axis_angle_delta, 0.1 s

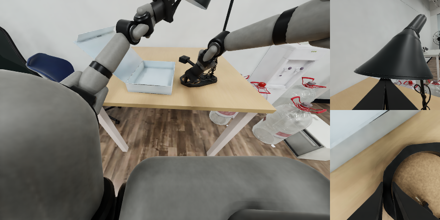R 578 -65 19, 35 37 -86, 74 -67 2, 15. L 634 1 351, 53 -78 33, -78 -60 -16, 0. Base. Camera 63 59 322, 69 0 -72, 0 -100 0

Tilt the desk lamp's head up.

right position: -0.1 0.2 0.1; rotation: 0.32 0.82 0.47 0.6; gripper: 0.0
left position: -0.4 -0.1 0.6; rotation: 0.18 -0.86 -0.49 1.0
